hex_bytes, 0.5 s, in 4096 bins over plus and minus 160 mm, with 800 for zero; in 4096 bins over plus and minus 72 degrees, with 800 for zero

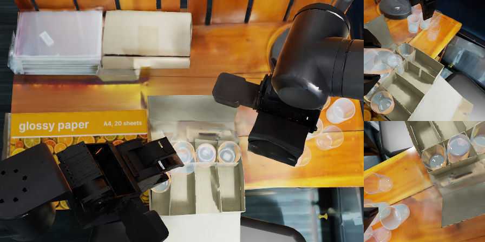R 193 843 170, 12 99 -10, 37 5 93, 69. L -24 789 100, 54 83 16, -66 53 -53, 38. Camera 990, 0 97 23, 100 0 0

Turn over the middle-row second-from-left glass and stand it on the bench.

B0761B678862B7172156461E8DD6CAAD9974974C27
